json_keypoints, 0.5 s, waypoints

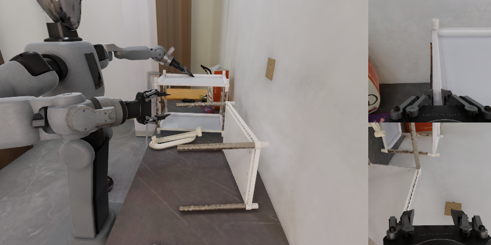R 425 -223 424, 62 77 -15, 2 18 98, 61. L 491 657 341, 85 -4 -53, -4 -100 1, 14. Camera 514 -856 646, -5 91 -41, 100 6 0
{"right": {"points": [350.3, -315.7, 442.4, 423.7, -230.3, 384.4, 425.3, -216.0, 464.2]}, "left": {"points": [389.7, 661.9, 404.8, 490.7, 640.0, 341.6, 492.1, 673.7, 341.2]}}

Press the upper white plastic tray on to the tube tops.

{"right": {"points": [350.6, -315.8, 442.5, 423.9, -230.4, 384.2, 425.6, -216.0, 464.4]}, "left": {"points": [390.0, 663.2, 394.2, 491.2, 648.4, 330.7, 492.0, 668.4, 330.4]}}
